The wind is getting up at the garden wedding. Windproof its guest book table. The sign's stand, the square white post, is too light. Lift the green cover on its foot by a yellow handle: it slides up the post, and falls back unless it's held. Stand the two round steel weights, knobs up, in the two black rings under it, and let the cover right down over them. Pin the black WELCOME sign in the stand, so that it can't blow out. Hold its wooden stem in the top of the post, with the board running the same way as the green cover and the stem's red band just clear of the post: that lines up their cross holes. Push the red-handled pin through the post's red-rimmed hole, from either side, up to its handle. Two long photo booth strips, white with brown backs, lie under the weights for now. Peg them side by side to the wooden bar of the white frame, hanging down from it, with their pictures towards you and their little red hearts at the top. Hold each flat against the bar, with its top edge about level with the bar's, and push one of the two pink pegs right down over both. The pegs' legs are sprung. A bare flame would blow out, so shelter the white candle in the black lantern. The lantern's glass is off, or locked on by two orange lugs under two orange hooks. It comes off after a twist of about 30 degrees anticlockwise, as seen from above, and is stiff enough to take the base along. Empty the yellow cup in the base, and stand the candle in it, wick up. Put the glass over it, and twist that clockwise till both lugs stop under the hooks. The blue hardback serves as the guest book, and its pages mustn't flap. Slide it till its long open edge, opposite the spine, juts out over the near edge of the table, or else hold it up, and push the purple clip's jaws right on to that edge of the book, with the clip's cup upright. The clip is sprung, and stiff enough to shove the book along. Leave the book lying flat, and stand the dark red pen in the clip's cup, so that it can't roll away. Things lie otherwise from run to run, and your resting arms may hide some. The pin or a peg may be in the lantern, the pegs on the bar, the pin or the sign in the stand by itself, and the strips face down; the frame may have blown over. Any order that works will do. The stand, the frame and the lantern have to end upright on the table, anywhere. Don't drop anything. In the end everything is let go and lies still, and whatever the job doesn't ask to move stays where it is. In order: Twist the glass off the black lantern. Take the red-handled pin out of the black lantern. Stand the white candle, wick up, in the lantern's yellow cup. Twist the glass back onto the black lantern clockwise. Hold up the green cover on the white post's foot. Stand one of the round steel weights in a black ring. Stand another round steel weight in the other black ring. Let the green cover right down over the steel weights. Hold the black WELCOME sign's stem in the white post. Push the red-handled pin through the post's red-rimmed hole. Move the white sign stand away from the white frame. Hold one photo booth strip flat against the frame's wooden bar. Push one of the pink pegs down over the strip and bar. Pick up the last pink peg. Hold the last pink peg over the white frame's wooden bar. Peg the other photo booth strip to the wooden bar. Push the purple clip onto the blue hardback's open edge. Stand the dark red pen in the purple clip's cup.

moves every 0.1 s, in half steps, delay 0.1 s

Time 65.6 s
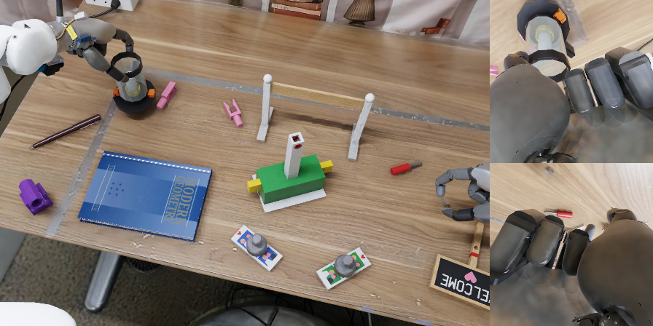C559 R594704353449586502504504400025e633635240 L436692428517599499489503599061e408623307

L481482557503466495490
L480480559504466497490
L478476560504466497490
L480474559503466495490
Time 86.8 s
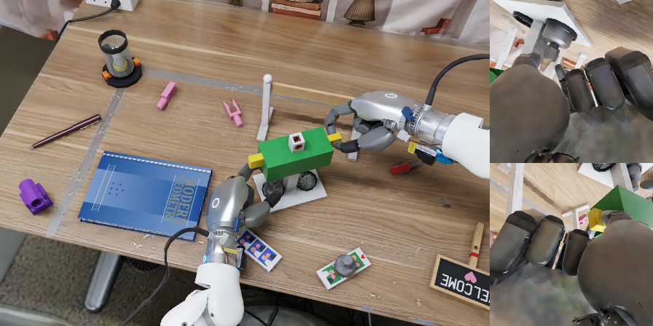C559 R543692380449586495518505402014e615648268 L513713370571549551443497582027e436670247

L459480468
L459482468
L459482468
L459482468
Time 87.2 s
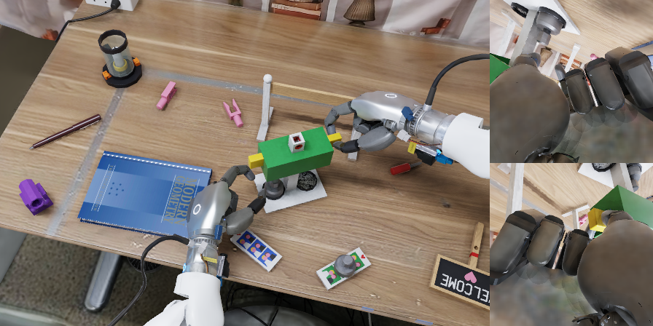C559 R543692380449586495518505402014e615648268 L505709365571549551443497582027e428666241

R500528500 L459482468
R500558500 L459482468
R498578498 L459480470
R497572496 L463482471
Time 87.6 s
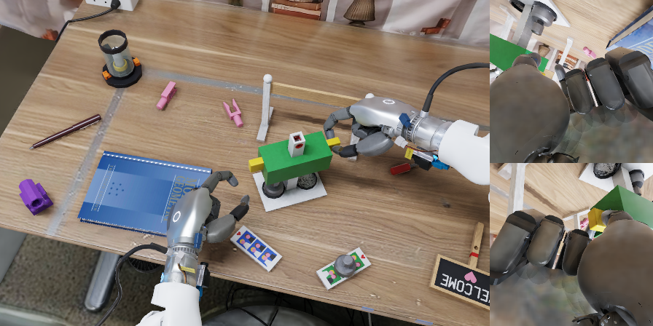C559 R544698381449586496517506402014e613649269 L497704359571549551443497582027e421661235

R497548496 L475488479
R497538496 L489498488
R498536498 L497500496
R498534498
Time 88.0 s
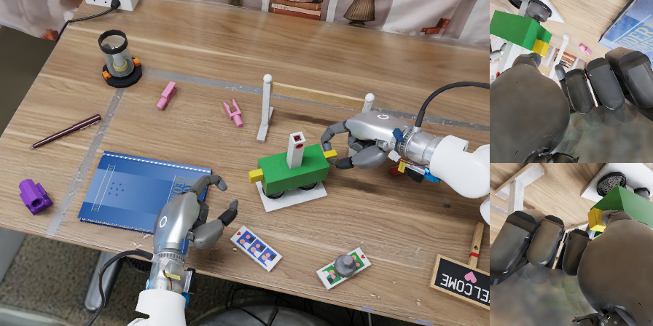C559 R544708380449586496517505402014e611650270 L493702356571549551443497582027e418658232

R498528498
R498522498
R498516498
R498514498
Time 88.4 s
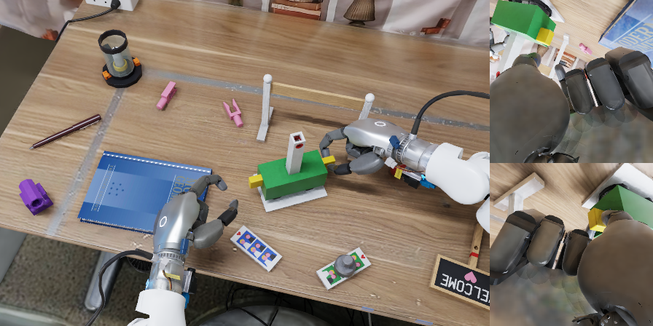C559 R544713380449586495517505402014e609651271 L493702356571549551443497582027e418658232

R496514499
R496516499
R498516498
R498510498
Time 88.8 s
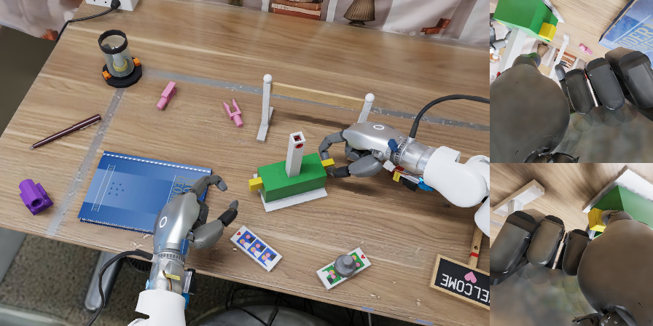C559 R544716380449586495517505402014e608651272 L493702356571549550443497582027e418657232

R496504499
R496502499
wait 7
R500500498500498500518
R500500498500498500518
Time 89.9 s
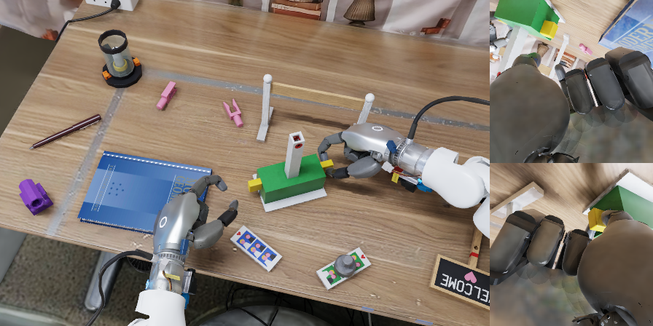C559 R543716380449586495518505402014e607651272 L493702356571549550443497582027e418657232

R500500500500500500511
R503500504
R502500502
hold
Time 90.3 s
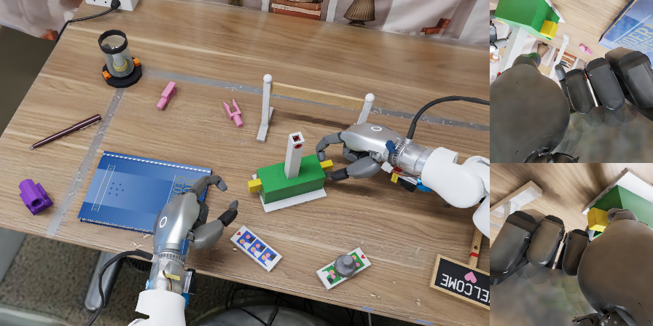C559 R543716380449586495518505402025e608651272 L493702356571549550443497582027e417657232

hold
R517474503 L505504515495510507500
R529448504 L513508532493520514500
R535444493499504506500 L510496547495522517500
R529456474499506515500 L508490549495522517500
R521488453497506515500 L512504538497520515500
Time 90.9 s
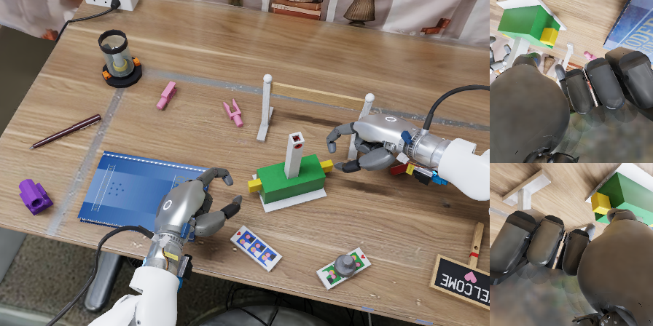C559 R548707379446584495516505401025e612650269 L495705361572558538455498589027e413656239

R515506444497504513500 L516518527499516513500
R510510441497504513500 L522534516497508507500
R510508441497504515500 L523536512
R512506440497504515500 L518524507
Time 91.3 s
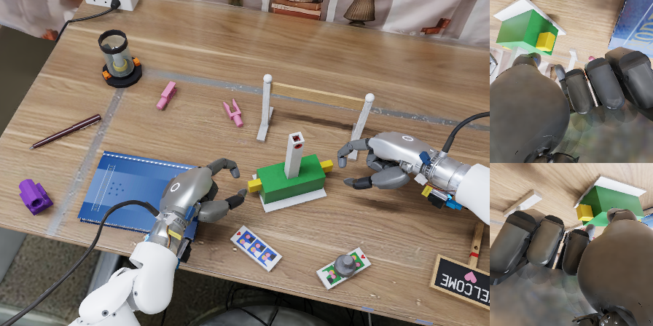C559 R551707369438578496513505401025e617651258 L498709366571564530463497593027e412657247

R512506440497506513500 L509508502
R515504442497506513500 L502500502
R512504440497504515500 L502500502
R515504442497504515500
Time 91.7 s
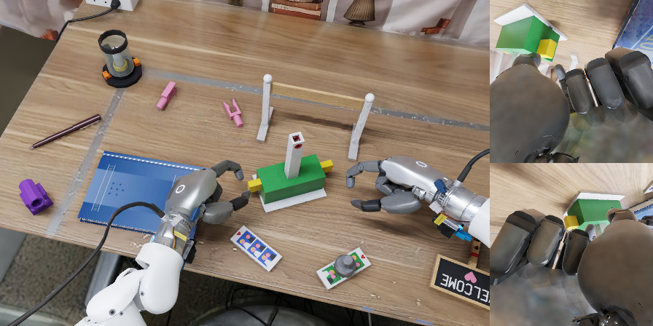C559 R553707358430571497508504400025e620651248 L500711366571564530463497593027e414658248

R515502442497506513500
R515502442497506513500
R512502440497504513500
R515502442497504513500
